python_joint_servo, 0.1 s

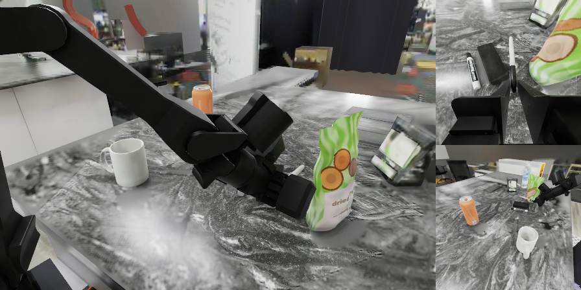R joints -31 100 54 -2 -20 -21, 403 -171 61, 72 -4 -69, -4 -100 1, 10. Camera 27 -372 373, 66 60 -45, 66 -75 -3
arm.servo_j([-0.536, 1.738, 0.939, -0.027, -0.346, -0.369])
arm.gripper.move(0.010)

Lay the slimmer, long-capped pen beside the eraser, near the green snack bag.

arm.servo_j([-0.558, 1.849, 0.955, 0.027, -0.368, -0.393])
arm.gripper.move(0.000)
